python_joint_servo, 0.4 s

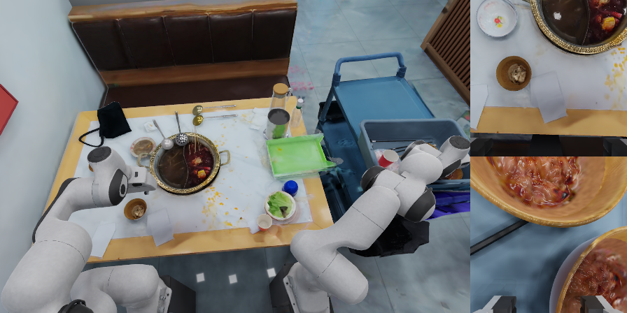R joints -50 60 -15 -66 7 140 -16, 395 -1048 164, 2 -31 -95, 0 -95 31, 46. L joints 0 -38 0 -159 -1 121 44, 327 329 356, 0 -2 -100, 2 -100 2, 78. Camera -124 -48 1258, 54 -3 -84, -8 -100 -2
right.servo_j([-0.872, 1.040, -0.267, -1.151, 0.116, 2.450, -0.276])
right.gripper.move(0.046)
left.servo_j([-0.002, -0.671, 0.003, -2.784, -0.016, 2.111, 0.772])
left.gripper.move(0.078)

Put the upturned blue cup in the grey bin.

right.servo_j([-0.872, 1.025, -0.268, -1.153, 0.115, 2.440, -0.278])
